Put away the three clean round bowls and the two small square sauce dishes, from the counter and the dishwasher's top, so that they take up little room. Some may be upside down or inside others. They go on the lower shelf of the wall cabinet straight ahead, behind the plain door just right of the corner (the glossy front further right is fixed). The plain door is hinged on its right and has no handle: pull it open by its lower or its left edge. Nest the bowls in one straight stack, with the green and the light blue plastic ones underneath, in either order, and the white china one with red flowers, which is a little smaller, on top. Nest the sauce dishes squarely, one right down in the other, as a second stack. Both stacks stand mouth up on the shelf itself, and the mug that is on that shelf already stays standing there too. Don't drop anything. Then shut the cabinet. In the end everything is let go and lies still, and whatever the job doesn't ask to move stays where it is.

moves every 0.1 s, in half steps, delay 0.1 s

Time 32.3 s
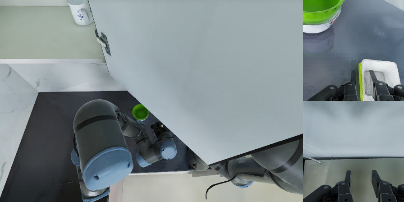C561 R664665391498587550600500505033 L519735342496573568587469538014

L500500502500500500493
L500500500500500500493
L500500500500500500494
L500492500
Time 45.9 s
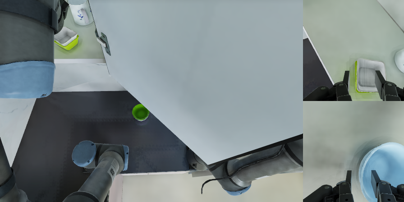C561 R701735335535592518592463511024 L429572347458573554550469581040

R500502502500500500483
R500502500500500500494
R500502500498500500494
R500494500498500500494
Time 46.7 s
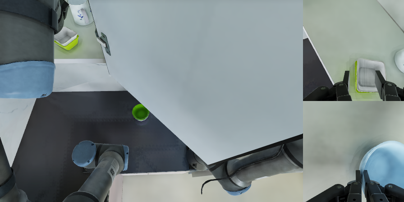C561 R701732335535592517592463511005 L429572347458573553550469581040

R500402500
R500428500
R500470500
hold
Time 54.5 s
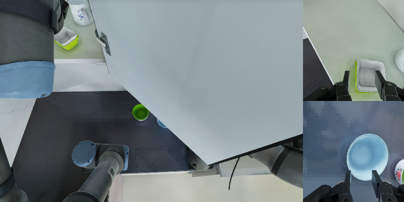C561 R535715355464592486408463487033 L429572347458573553550469581040

R292508562514472503500
R344514534510480503500
R425510513506492501500
R482502504
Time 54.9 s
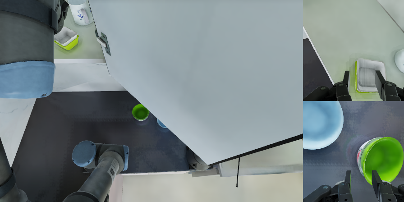C561 R503716365465593487412463470033 L429572347458573553550469581040

hold
hold
hold
R499510494
R497522490
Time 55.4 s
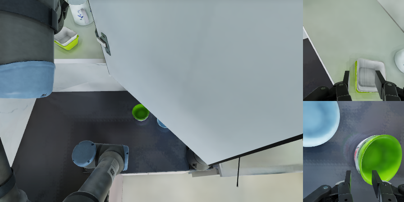C561 R502716365465593488412463470033 L429572347458573553550469581040

R495530486498498500500
R495526488
R493526491
R491528493
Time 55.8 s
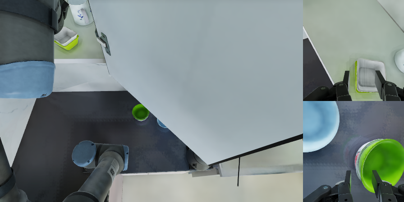C561 R501720363465593487412462470033 L429572347458573553550469581040

R490532495
R492522497
R494518497
R494518497
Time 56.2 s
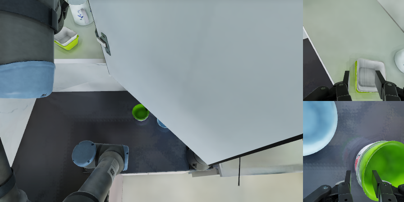C561 R499725363465593487412462470033 L429572347458573553550469581040

R494516497500500500466
R496512498500500500466
R498504500500500500468
R500504500500500500483
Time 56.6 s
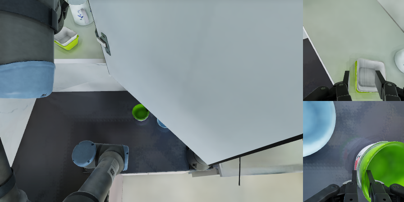C561 R498727362465593487412462470011 L429572347458573553550469581040

R500502500500500500494
R500500500500500500494
R502492500500500500494
R502484500
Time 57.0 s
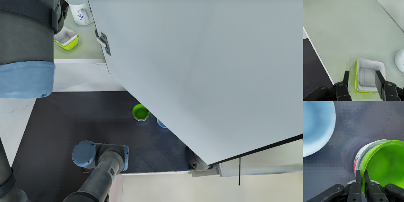C561 R498727362465593487412462470005 L429572347458573553550469581040

R500464500
R498448502
R498420502
R498402502
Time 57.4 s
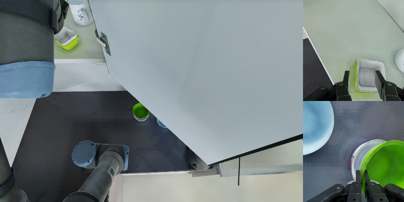C561 R498721362465593487412463470005 L429572347458573553550469581040

R498430500
R498470500
hold
hold
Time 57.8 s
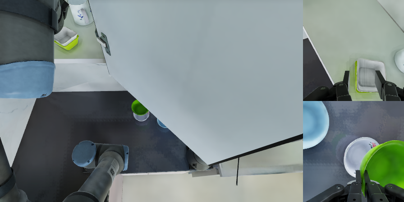C561 R498710362465593487412462470005 L429572347458573553550469581040

hold
R526504498
R589512492502496496494
R661524478503494494494
R698536459503492494494
R683544448500492496494
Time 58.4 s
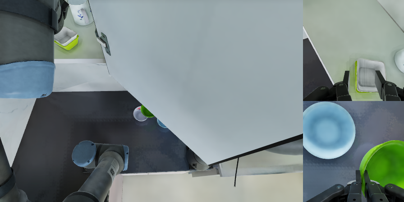C561 R517713359467594487412465467005 L429572347458573553550469581040

R624534455500494498494
R556516477
R514502495
hold
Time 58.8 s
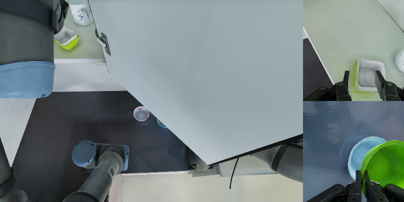C561 R538719353469594486413466464005 L429572347458573553550469581040

hold
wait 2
R500512500
R500524498
R502534496
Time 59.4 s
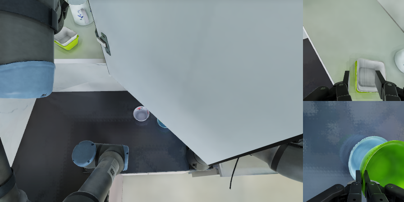C561 R538719353469594486413466464005 L429572347458573553550469581040

R502524496
R500526496
R500528498
R500526498
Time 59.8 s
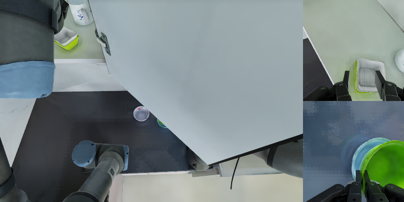C561 R538724352469594487413466464005 L429572347458573553550469581040

R500520500
R500516500
R502514498
R502508498
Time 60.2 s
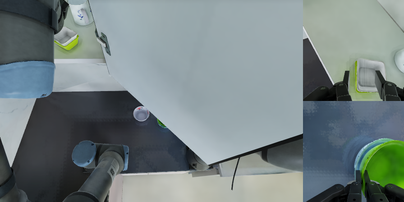C561 R538728352469594486413466464005 L429572347458573553550469581040

R502504498500498500516
R500504500500498500516
R500502500500500500516
R500500500500500500506
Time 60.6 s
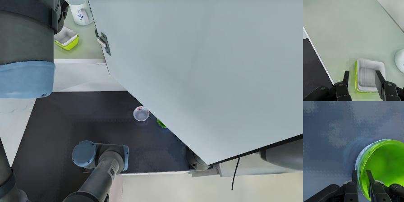C561 R538729352469594486413466463018 L429572347458573553550469581040

hold
hold
hold
hold
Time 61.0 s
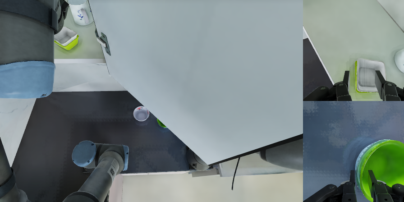C561 R538729352469594486413466463021 L429572347458573553550469581040

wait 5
R502490500
R506478503
R510458505
R511446507
R511436507500500500512
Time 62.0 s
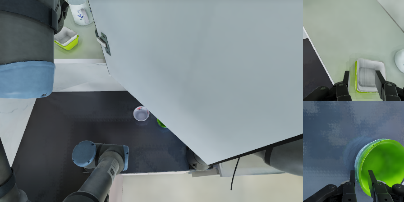C561 R539724353469594486413466464021 L429572347458573553550469581040

R513434507500500500512
R508458505500500500511
R504482502
hold
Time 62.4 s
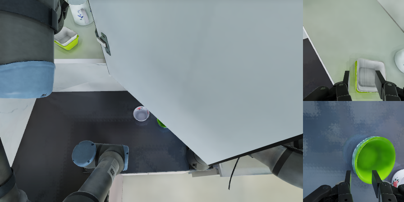C561 R541714354469594486413466464033 L429572347458573553550469581040

hold
R496502500500502500500
R488504505500506498500
R471508511500510496500
R458514516500516496500
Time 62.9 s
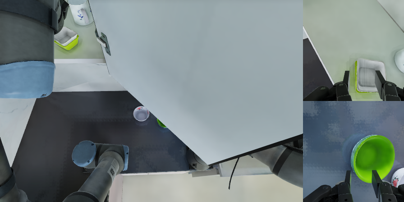C561 R539715354469594487412466466033 L429572347458573553550469581040

R442514519502520496500
R432518518502524498500
R424518515502526498500
R419520511502530500500
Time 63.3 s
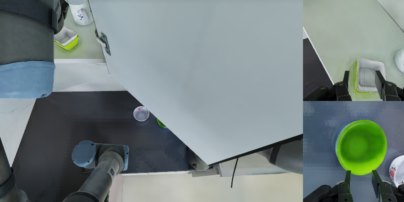C561 R529717358469595492408468477033 L429572347458573553550469581040

R415518507502530500500
R416518501500530502500
R420516495500528504500
R428512492499524506500
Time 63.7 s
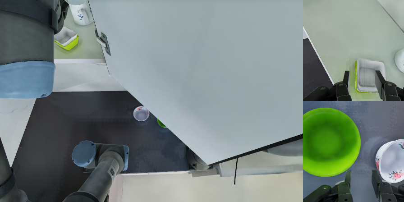C561 R513720359467595499406467495033 L429572347458573553550469581040

R441512491499520506500
R455508492498516504500
R472506494500510502500
R488502497
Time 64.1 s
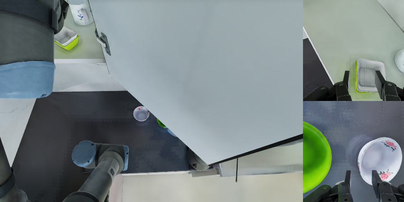C561 R503722357464593503407464507033 L429572347458573553550469581040

R496502500
hold
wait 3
R498512496
R497524494
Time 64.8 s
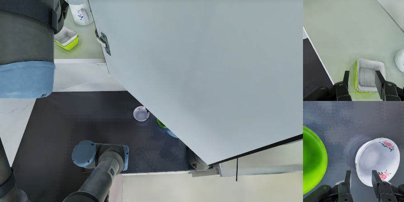C561 R501722357464593503407464508033 L429572347458573553550469581040

R497532492498500498500
R498522496
R494520497
R490524499
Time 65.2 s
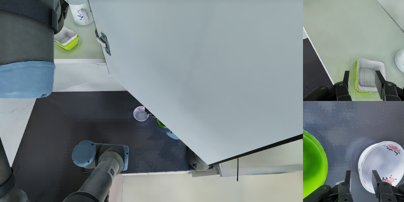C561 R501727356465594503407465508033 L429572347458573553550469581040

R488530501
R492526501
R494522501
R496514500500500500466
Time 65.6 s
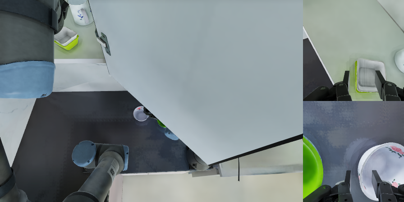C561 R499731356465594503407465508033 L429572347458573553550469581040

R496508500500500500466
R498502500500500500468
R500502500500500500483
R500502500500500500493
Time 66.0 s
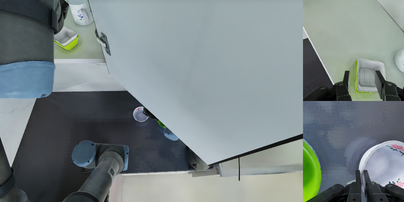C561 R498733356465594503407465508006 L429572347458573553550469581040

R500500500500500500494
R500492500500500500494
R502484500
R500464500
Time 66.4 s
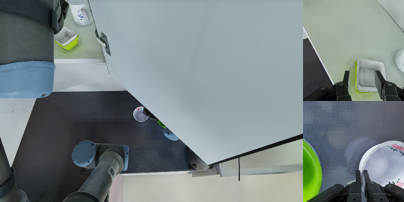C561 R499732356465594503407465508006 L429572347458573553550469581040

R498448502
R498420502
R498402502
R498428500
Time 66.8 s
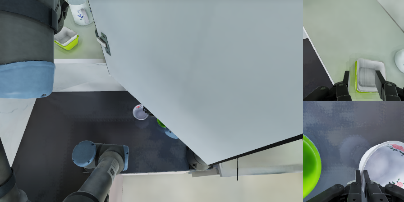C561 R499722356465594503407465508006 L429572347458573553550469581040

R498468502
hold
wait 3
R512498501
R542494502500494498494
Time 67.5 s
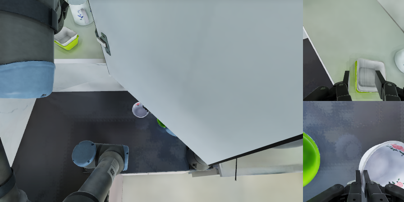C561 R499715356465594503407465508006 L429572347458573554550469581040

R586492500500488496494
R621490495501482494494
R640494484501480494494
R639498472498480496494
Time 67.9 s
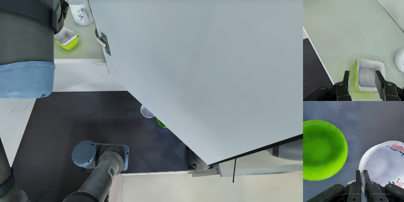C561 R515714356467594500406467501006 L429572347458573554550469581040

R626502465498482498494
R599504467498486500494
R564504476500490500494
R529502489
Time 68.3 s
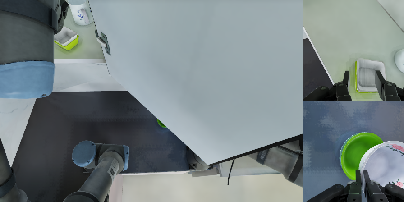C561 R536714350468595496406468491006 L429572347458573554550469581040

R508502497
R500502498
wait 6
R496512500
R492522499498500498494
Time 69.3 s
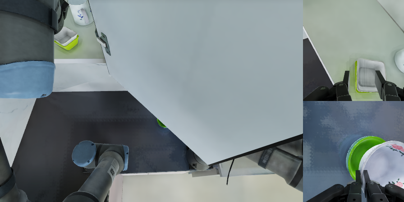C561 R538714349468595496406468489006 L429572347458573554550469581040

R490530501
R490530501
R492528501
R494528499
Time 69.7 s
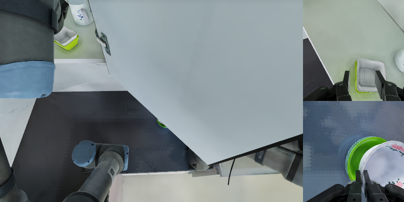C561 R537719349469595495406469490006 L429572347458573554550469581040

R498530500
R500524500
R500518500
R500516502
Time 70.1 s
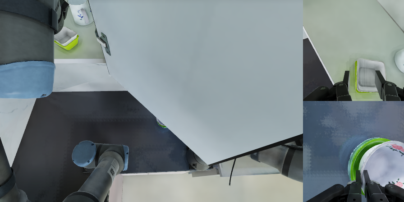C561 R536724349469595495406469490006 L429572347458573554550469581040

R500514500
R500508500
R500502500500502500516
R500500502500502500516
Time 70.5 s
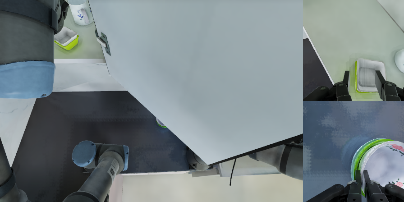C561 R536726349469595495405469490006 L429572347458573554550469581040

R500500502500500500516
R500500502500500500506
hold
hold
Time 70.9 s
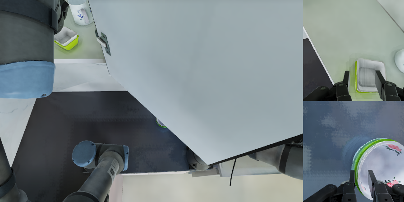C561 R536726349469595495405469490022 L429572347458573554550469581040

hold
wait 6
R504488500
R506478501
R510458501
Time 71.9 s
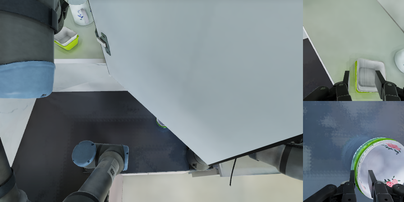C561 R536725349469595495405469490022 L429572347458573554550469581040

R512448501
R514436501500500500538
R514436501500500500538
R508458501500500500536
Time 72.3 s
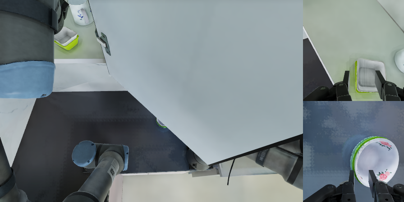C561 R538715350469595495405469490030 L429572347458573554550469581040

R504482500500500500524
R500500498500500500512
hold
hold
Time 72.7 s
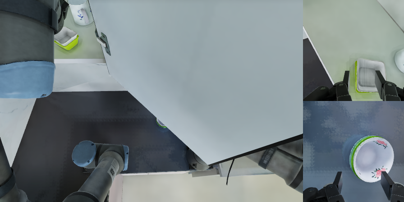C561 R539711350469595495405469490060 L429572347458573554550469581040

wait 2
R512498505500504500500
R541488516500518500500
R580474529500536500500
R614460532500552500500
R636454526500560500500
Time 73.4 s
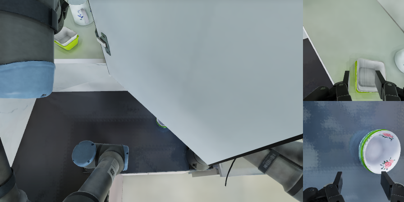C561 R548709353469595499405469504060 L429572347458573554550469581040

R644454511502564500500
R633458496502560500500
R608466485502548500500
R569476486500532500500
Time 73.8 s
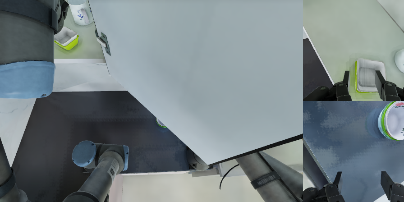C561 R573701354471595511414469539060 L429572347458573554550469581040

R531488493500514500500
R506496499
hold
hold
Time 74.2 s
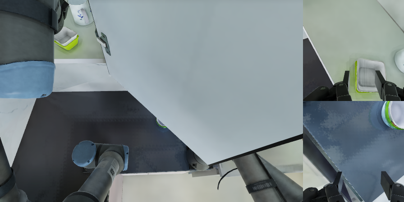C561 R579699353472595514418469548060 L429572347458573554550469581040

hold
L503504494502500498500
L510514477508502497500
L520528452519504494500
L526546430529508491500
L525562416535508485500
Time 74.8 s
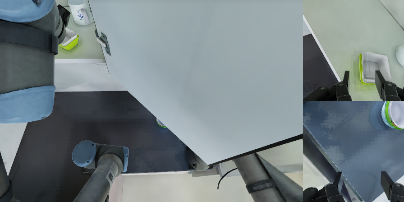C561 R579699353472595514418469548060 L431575342461570560550462578040

L522578410538510481500
L518590413538510477500
L513598423536512475500
L510598437535512473500
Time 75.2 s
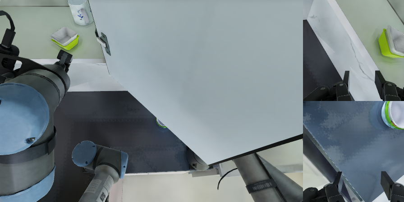C561 R579699353472595514418469548060 L435590326473558577549439563040

L504590450528512474500
L503572464522508480500
L502546480513506487500
L501520492507502495500
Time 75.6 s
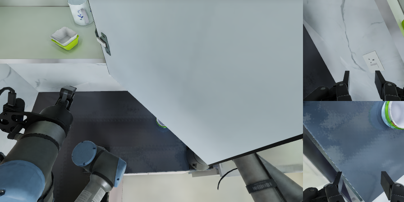C561 R579699353472595514418469548060 L436606318486547587542423548040

L500506498
hold
hold
hold
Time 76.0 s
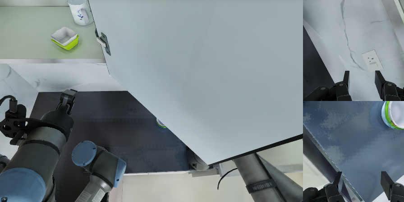C561 R579699353472595514418469548060 L436607317487546588541422546040

L514516519496500500500
L552562567484504501500
L599636627466508499500
L630718662450512500500
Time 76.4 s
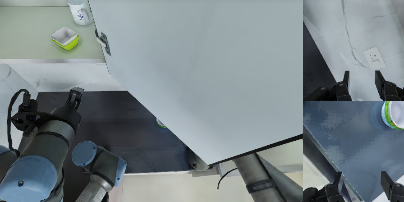C561 R579699353472595514418469548060 L442614324489551585542425551040

L587662608464506499500
L582700590460506498500
L582750573450506494500
L569722560456504496500
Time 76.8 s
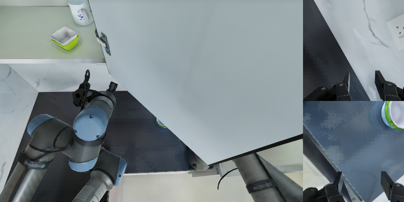C561 R579699353472595514418469548060 L460650346493572569544440567040

L548708522458502494500
L539712493459500492500
L538752477451500492500
L519652472468498493500
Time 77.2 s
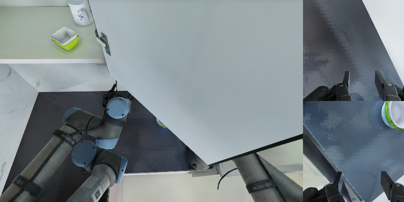C561 R579699353472595514418469548060 L470694350498589545543461581040

L506566482486498497500
L500514496
hold
hold
